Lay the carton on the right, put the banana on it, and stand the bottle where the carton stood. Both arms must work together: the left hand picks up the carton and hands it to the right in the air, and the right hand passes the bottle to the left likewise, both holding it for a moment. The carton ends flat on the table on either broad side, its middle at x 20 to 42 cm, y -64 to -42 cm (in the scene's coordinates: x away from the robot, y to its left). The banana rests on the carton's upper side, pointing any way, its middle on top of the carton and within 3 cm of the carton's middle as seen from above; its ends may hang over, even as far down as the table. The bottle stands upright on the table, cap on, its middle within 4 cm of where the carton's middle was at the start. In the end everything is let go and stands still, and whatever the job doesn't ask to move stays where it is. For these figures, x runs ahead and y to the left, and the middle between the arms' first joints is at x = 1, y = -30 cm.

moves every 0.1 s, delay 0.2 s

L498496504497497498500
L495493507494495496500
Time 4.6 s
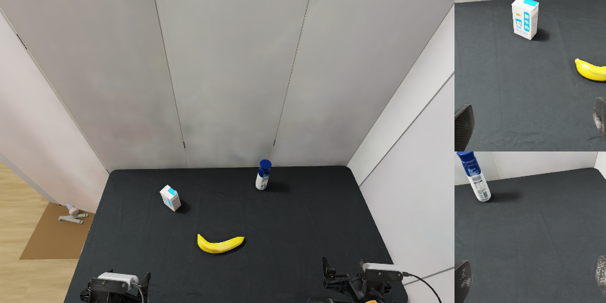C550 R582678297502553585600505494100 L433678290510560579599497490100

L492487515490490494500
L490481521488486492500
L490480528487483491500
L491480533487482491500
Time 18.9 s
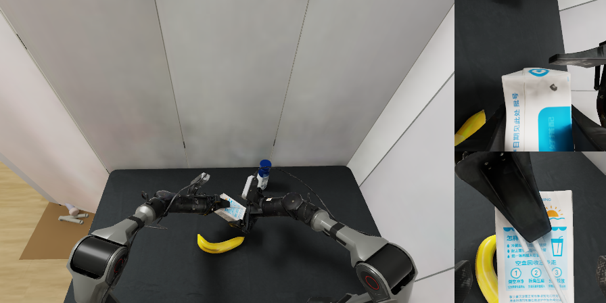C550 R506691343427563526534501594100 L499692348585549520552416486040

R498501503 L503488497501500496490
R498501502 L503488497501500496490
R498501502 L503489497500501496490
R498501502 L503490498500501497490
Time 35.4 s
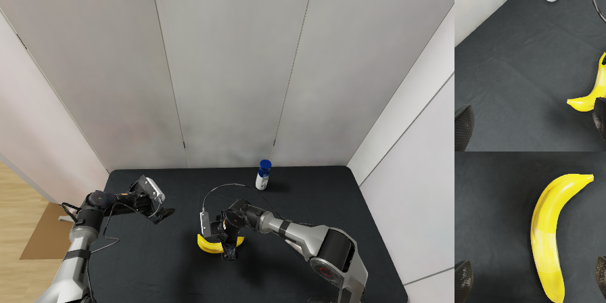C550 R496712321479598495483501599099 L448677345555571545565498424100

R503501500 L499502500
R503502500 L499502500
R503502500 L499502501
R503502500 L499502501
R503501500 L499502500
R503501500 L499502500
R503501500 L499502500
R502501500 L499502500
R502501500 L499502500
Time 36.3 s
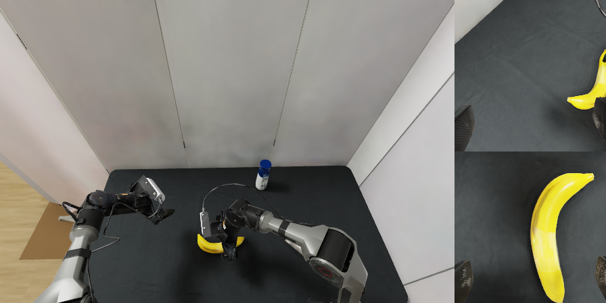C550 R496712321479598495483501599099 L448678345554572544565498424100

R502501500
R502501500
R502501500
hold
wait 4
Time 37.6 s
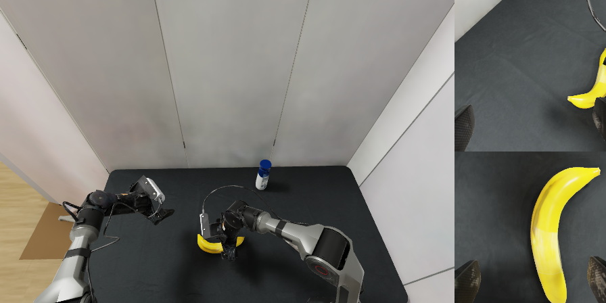C550 R496717321482598494483503599086 L448678345554572544564498424100

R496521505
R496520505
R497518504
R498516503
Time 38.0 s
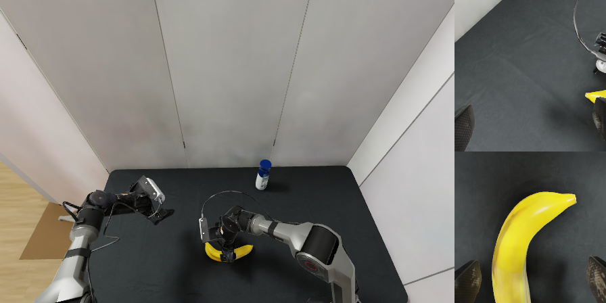C550 R495726322483598495482502598085 L448678345554572544564498424100

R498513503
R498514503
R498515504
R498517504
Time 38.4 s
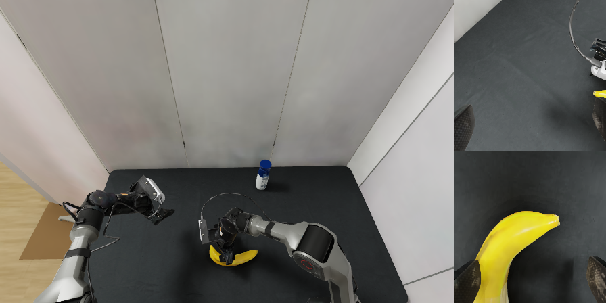C550 R494729322482598494482503598085 L448678345554572544564498424100

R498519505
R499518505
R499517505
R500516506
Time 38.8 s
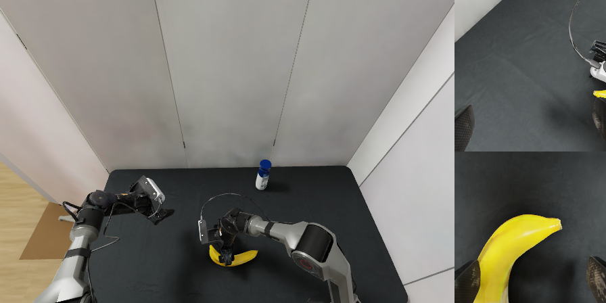C550 R494729322481598493483503598085 L448678345554572544564498424100

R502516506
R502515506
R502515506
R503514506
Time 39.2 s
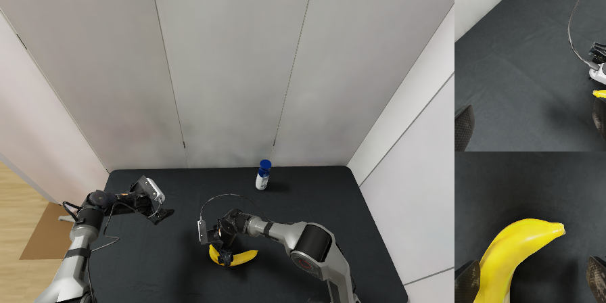C550 R493730322480598493483503598085 L448678345554572544564498424100

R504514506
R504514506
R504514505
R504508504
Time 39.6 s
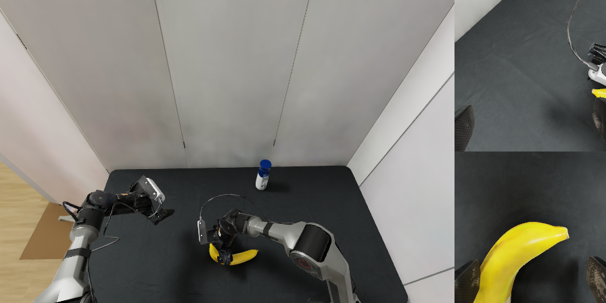C550 R493731322480598494483503599085 L448678345554572544564498424100

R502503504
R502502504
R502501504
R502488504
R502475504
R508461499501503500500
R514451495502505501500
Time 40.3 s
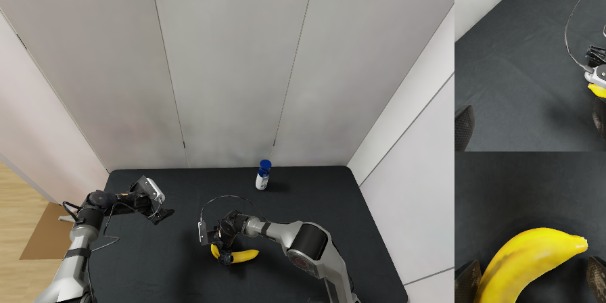C550 R493733322482598494483503598085 L448678345554572544564498424100

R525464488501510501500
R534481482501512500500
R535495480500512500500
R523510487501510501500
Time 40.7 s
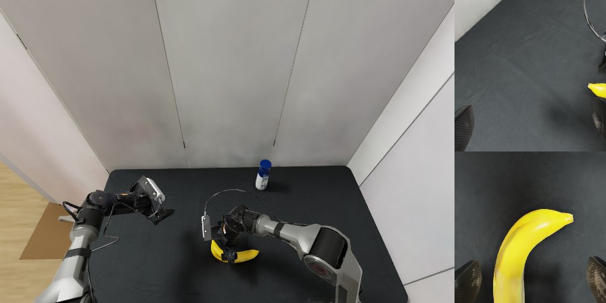C550 R498720320481598496489502599085 L448678345554572544564498424100

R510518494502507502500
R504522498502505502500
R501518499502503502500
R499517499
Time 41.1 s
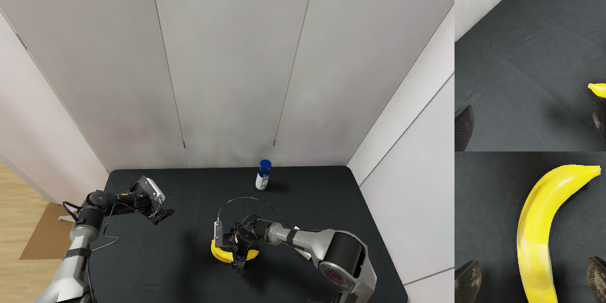C550 R507723315482598497499503600085 L448678345554572544564498424100

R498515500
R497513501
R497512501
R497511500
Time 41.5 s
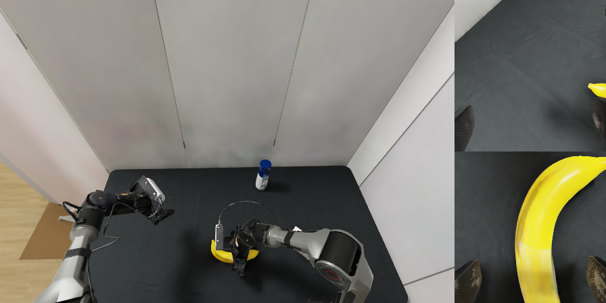C550 R507728315482598498501502600085 L448678345554572544564498424100

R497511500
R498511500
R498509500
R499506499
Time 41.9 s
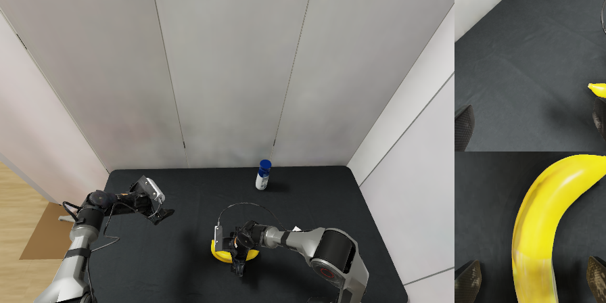C550 R506732315482598499501501600085 L448678345554572544564498424100

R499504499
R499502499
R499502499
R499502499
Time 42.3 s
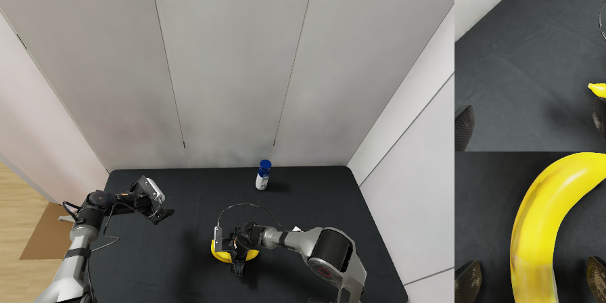C550 R506733315482598499501501600085 L448678345554572544564498424100

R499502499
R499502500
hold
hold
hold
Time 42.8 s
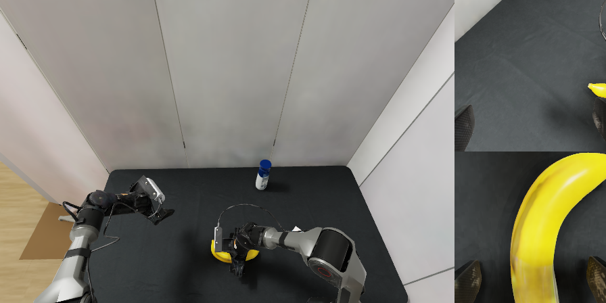C550 R506733315481598499501501600085 L448678345554572544564498424100

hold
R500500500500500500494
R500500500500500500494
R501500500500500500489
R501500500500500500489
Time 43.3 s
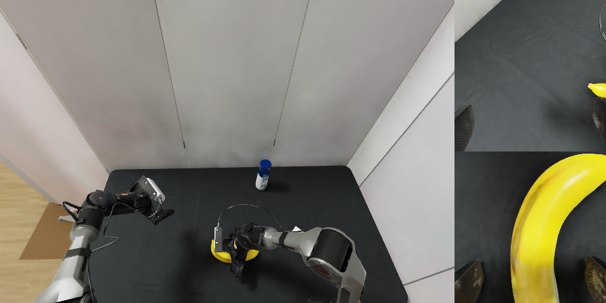C550 R506734315481598499501501600081 L448678345554572544564498424100

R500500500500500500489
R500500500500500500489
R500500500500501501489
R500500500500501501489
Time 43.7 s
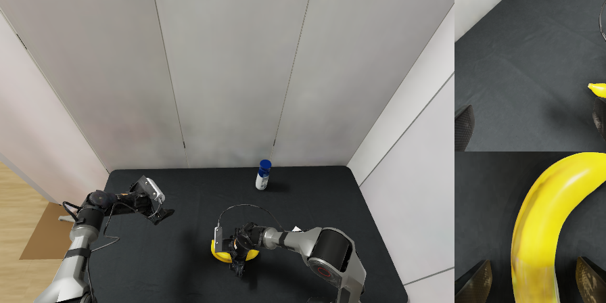C550 R506734315481598499501501600065 L448678345554572544564498424100

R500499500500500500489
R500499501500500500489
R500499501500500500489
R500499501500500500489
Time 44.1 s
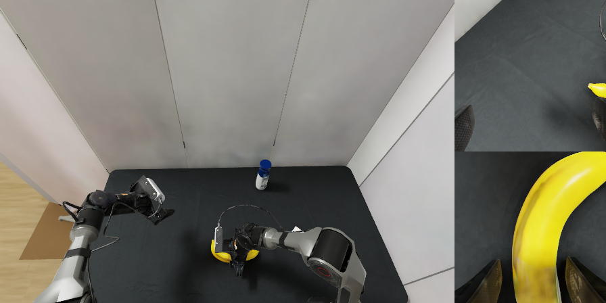C550 R506734315481598499501501600048 L448678345554572544564498424100

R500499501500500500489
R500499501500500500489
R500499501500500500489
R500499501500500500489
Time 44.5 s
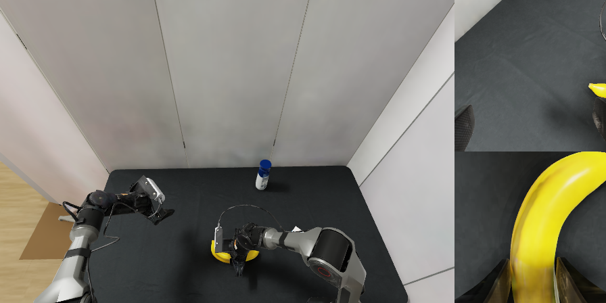C550 R506734315481598499501501600034 L448678345554572544564498424100

R500499501500500500489
R500499501500500500494
R500499501500500500494
R500485500500500500494
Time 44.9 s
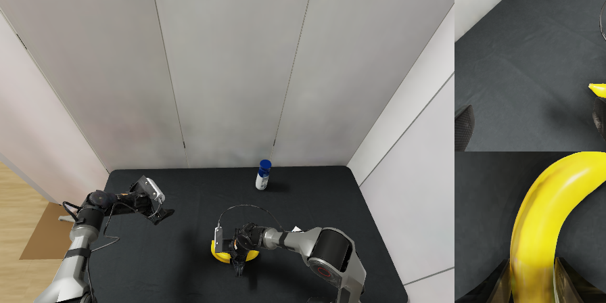C550 R506734315481598499501501600032 L448678345554572544564498424100

R500471500500500500505
R508458505500502500500
R515451511501503500500
R527463516501505500500
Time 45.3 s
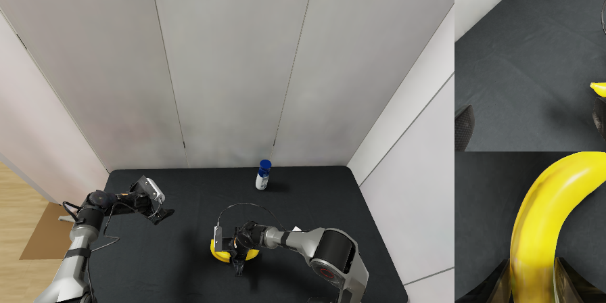C550 R506729315481598498501502600032 L448678345554572544564498424100

R536477520501506499500
R541489521500506499500
R531495513500503499500
R532496510500503499500
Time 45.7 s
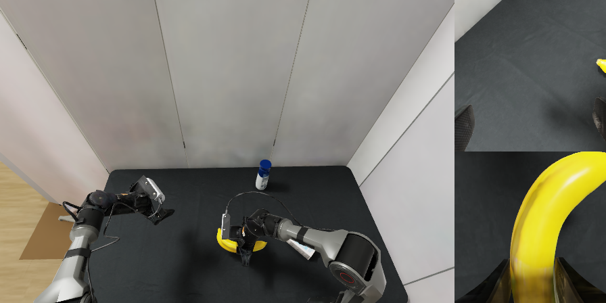C550 R513718321480598500507502600032 L448678345554572544564498424100

R535496509500504499500
R541495510500505499500
R533496507500505499500
R533496504500505500500
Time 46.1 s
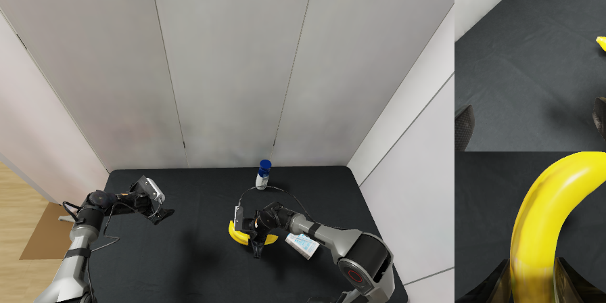C550 R524717326481598501512501599032 L448678345554572544564498424100

R537496503499506500500
R542496503499506500500
R533497502499505500500
R533498499500505500500
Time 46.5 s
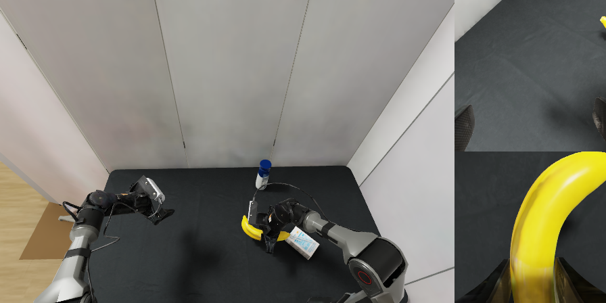C550 R536716330481598503519501598032 L448678345554572544564498424100

R537498496500506500500
R542497495500507500500
R533497496500505500500
R532498493500505500500
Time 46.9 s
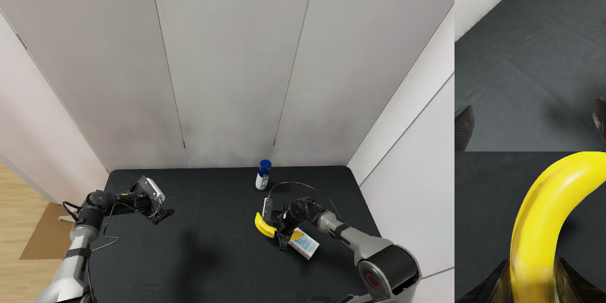C550 R548716331482598504525501597032 L448678345554572544564498424100

R536498489500506501500
R541498486499508501500
R531499488499506501500
R526504488500505500500
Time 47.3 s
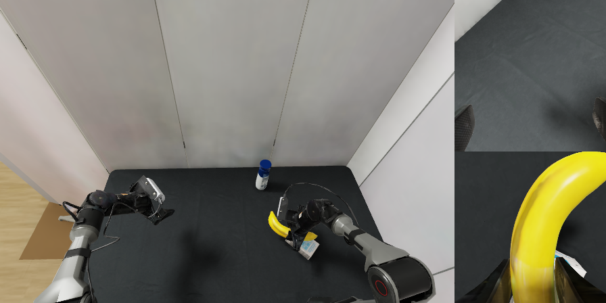C550 R560715330482598506533500595032 L448678345554572544564498424100

R524509487500505500500
R523511487500505500500
R520509491501504500500
R511505496502503500500
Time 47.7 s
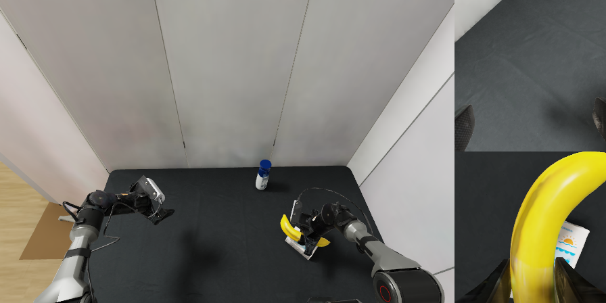C550 R570716326482598505538502592032 L448678345554572544564498424100

R505506499
R502509500
R502511500
R502511499
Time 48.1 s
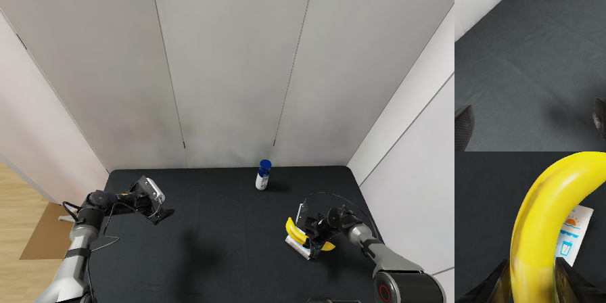C550 R573719325482598506541502591032 L448678345554572544564498424100

R501512498
R501512498
R501512498
R501509499
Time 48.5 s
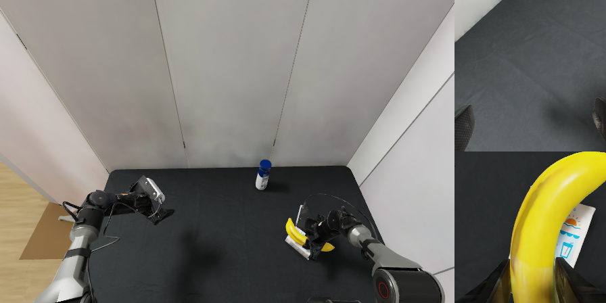C550 R574721325482598507541501591032 L448678345554572544564498424100

R500506499
R500504499
R500504498
R500504498
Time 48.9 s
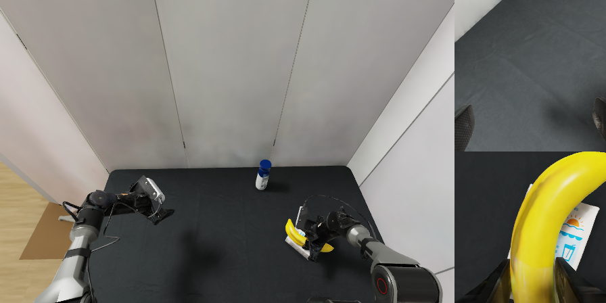C550 R574723325482598507541501591032 L448678345554572544564498424100

R500503498
R500503498
R500503498
R500503498
R500503498
R500503498
R500503498
R500502499
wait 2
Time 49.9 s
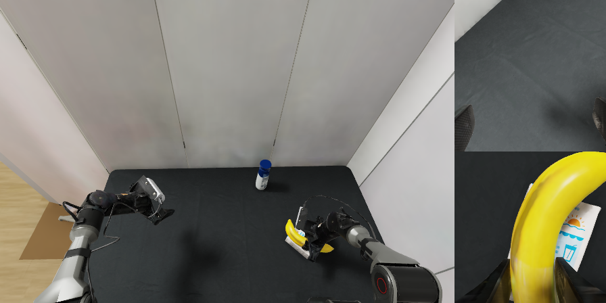C550 R574724325482598508541500591032 L448678345554572544564498424100

hold
R500500499500500501540
R500499499500500501540
R500489499500500500540
R500479499500500500535
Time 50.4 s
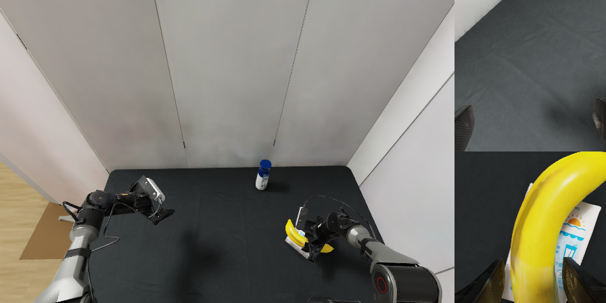C550 R574724325482598508542501591054 L448678345554572544564498424100

R500459501500500500522
R501443502500500499508
R505448511503504497500
R509461520506509495500
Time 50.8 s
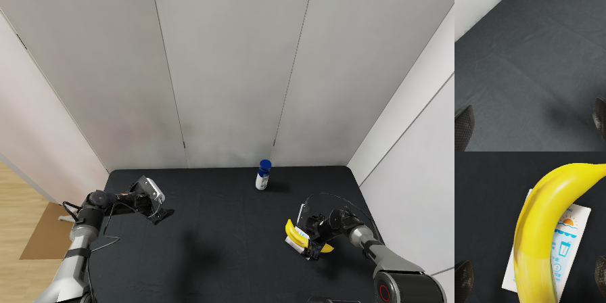C550 R574717325480598508542501591099 L448678345554572544564498424100

R510480531510513494500
R511490539513515494500
R509495534512512495500
R507497538513511497500
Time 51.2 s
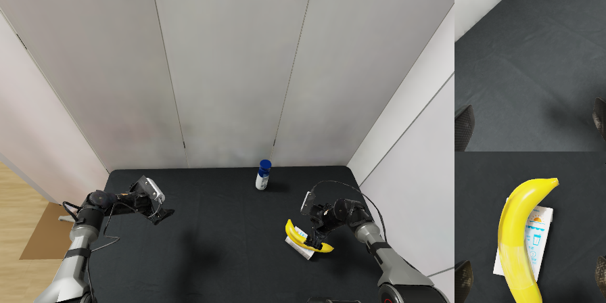C550 R576706332485598516552494586099 L448678345554572544564498424100

R506497542515512498500
R504496537514510498500
R502496540516510499500
R499496544518510501500
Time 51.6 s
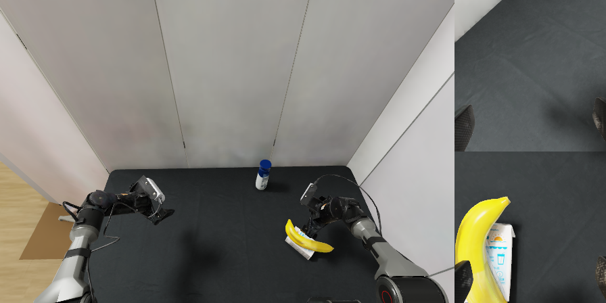C550 R578707343491595529563483576099 L448678345554572544564498424100

R499496536515508501500
R495496537517508503500
R492498539518509504500
R488500543521509507500
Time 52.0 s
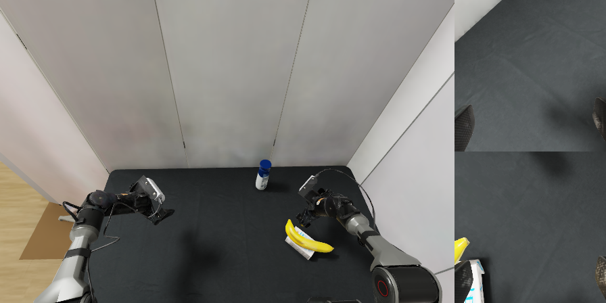C550 R577707355494589545571472565099 L448678345554572544564498424100

R485500543523509509500
R481501539523507512500
R478501537522506514500
R473501531521503516500
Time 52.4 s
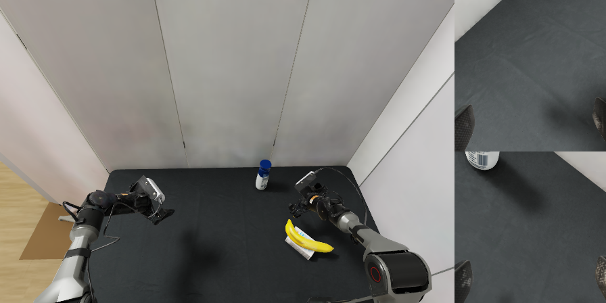C550 R574709367493578563580467550099 L448678345554572544564498424100

R469501527520501518500
R464500520518498520500
R462500515515496520500
R470497509511496515500
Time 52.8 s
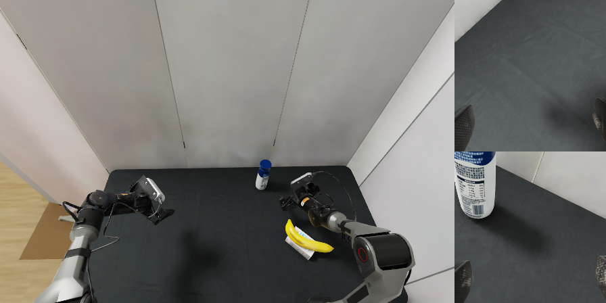C550 R566713376485561577588473539099 L448678345554572544564498424100

R473496505508495513500
R475496502507495512500
R475497501506495512500
R477497500505495511500
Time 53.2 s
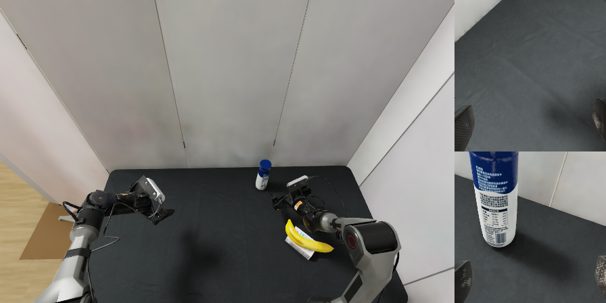C550 R558714379474550583591485538099 L448678345554572544564498424100

R482496500504496508500
R484496499504496507500
R485496499503496506500
R484496499503495506500
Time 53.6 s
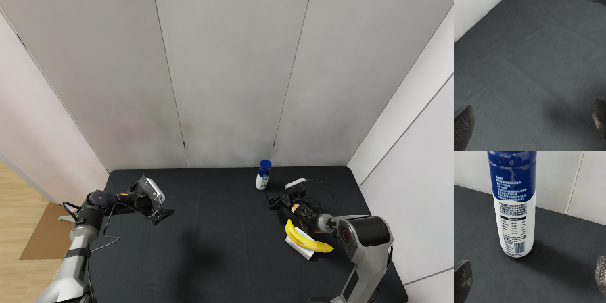C550 R553715378467544583591494540099 L448678345554572544564498424100

R484496498503495506500
R484496498503495506500
R487496499503496505500
R490496499502497503500
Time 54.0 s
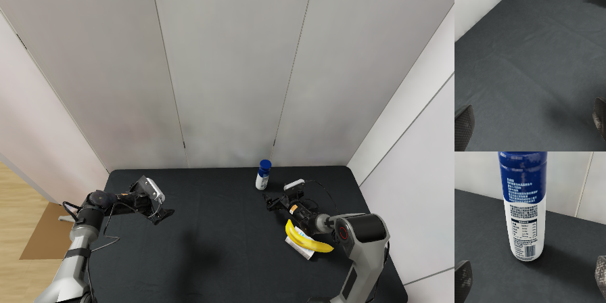C550 R550716378462541583591498542099 L448678345554572544564498424100

R493495499502498502500
R493495499
R493495499
R494495499
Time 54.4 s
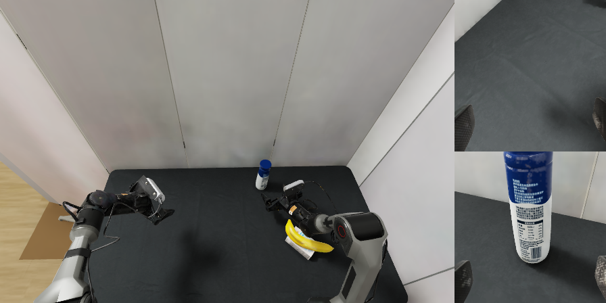C550 R549716378460539583590501543099 L448678345554572544564498424100

R495495500
R495495500
R495495500
R495495500
R495495500
R495495500
R495495500
R495495500
R496496500
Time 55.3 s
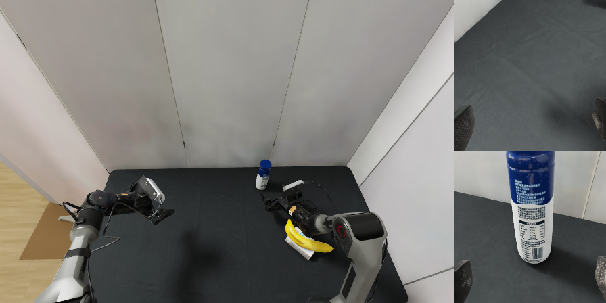C550 R549716378460539583590501543099 L448678345554572544564498424100

R498497500
R498497500
R498497500
R499498500
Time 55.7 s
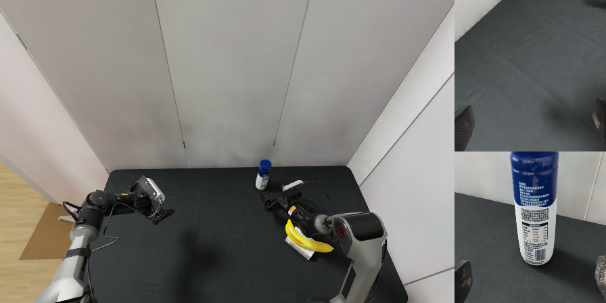C550 R548715378459538583590501544099 L448678345554572544564498424100

R499498500
R499497500
R499498500
R499498500
R499498500
R499498500
R494503513
R489509526
R486512534
R490511527
R492511523
R494511522
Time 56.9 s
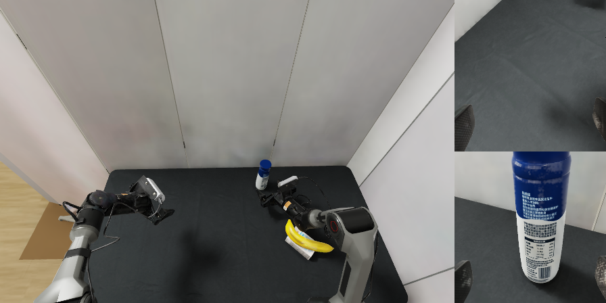C550 R544717385457536583589500546099 L448678345554572544564498424100

R495511521
R496509518
R497507515
R498506512
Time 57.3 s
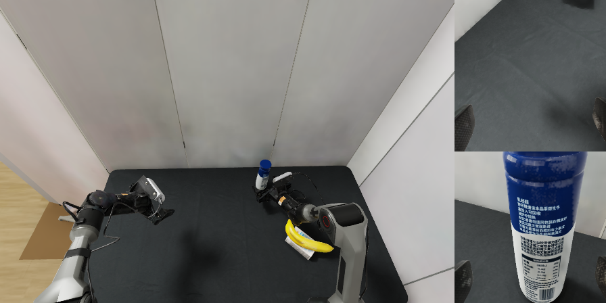C550 R541720391457537583589500546099 L448678345554572544564498424100

R499506510
R499505510
R499505510
R499505510
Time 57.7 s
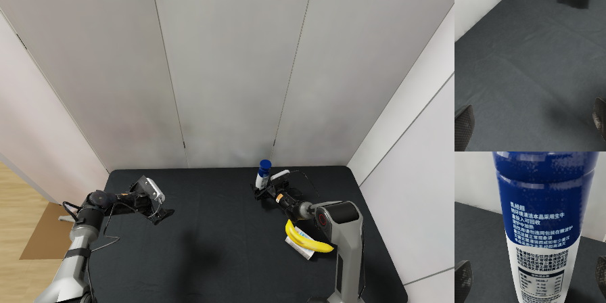C550 R539722395457537583589500546099 L448678345554572544564498424100

R500504508
R501503505
R501502503
R501502503
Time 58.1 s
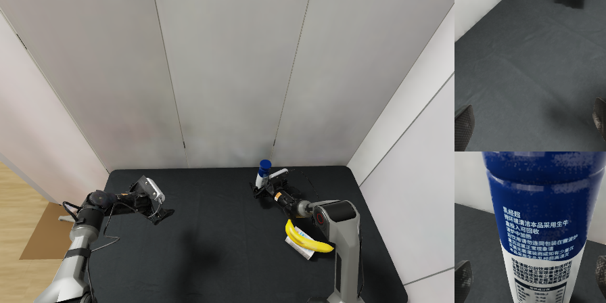C550 R538723397457537583589500546099 L448678345554572544564498424100

R501502503
R502502503
R502502503
R502502502
R502501502
R502501502
R502502502
R502501502
R502501502
R502502502
R502502502
R502502502
R502501502
R502501502
R502501502
R501501502
R501501502
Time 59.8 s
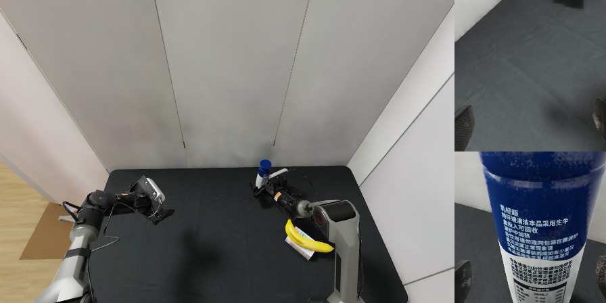C550 R539723397458537583589500545099 L448678345554572544564498424100

R501500502
R501500502
R501500502
R501500502
R501500502
R501501502
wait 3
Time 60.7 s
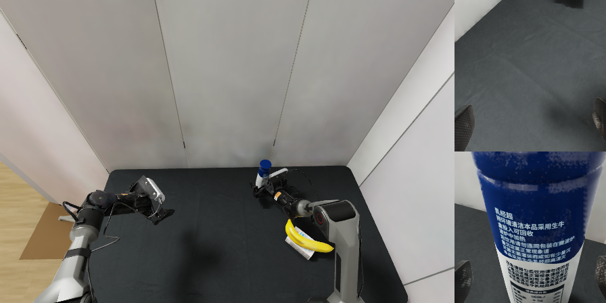C550 R539723397458538583589500545099 L448678345554572544564498424100

hold
R500500500500501500460
R500500500500501500460
R500500500500500499460
R500500499500500499460
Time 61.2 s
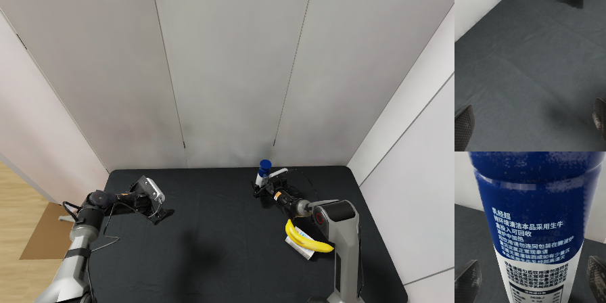C550 R539723398459538583590501544075 L448678345554572544564498424100

R499500499500499499460
R499500499500499499460
R499500499500499499460
R500500499500500499460
